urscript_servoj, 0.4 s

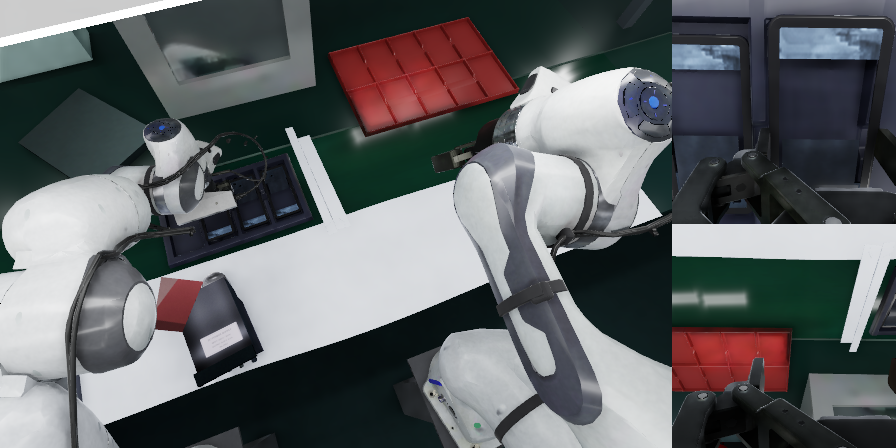R joints -22 -62 7 -159 18 124 -25, 350 -359 393, 47 0 -88, 0 100 0, 88. L joints -15 32 -1 -110 2 142 -20, 599 133 40, 0 1 -100, -3 100 1, 76. Camera 65 -22 957, 38 -14 -91, -34 -94 0
servoj([-0.3863, -1.0832, 0.1252, -2.7836, 0.3221, 2.1597, -0.4449]) # right
rq_move(0) # right
servoj([-0.2697, 0.5668, -0.0100, -1.9240, 0.0262, 2.4854, -0.3466]) # left
rq_move(35) # left

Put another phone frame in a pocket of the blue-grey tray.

servoj([-0.2646, 0.6361, -0.0092, -1.8698, 0.0237, 2.5052, -0.3375]) # left
rq_move(111) # left
